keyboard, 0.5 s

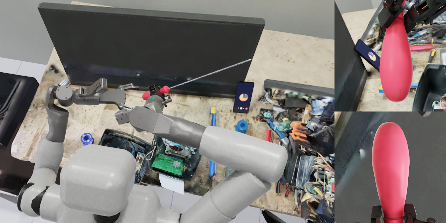R -26 884 561, 10 66 75, -47 -63 62, 22. L -113 948 576, 98 16 8, 5 17 -98, 72. Camera 1237, 0 88 48, 100 0 0

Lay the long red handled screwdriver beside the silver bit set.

R> x22 L> d4 r2 s3
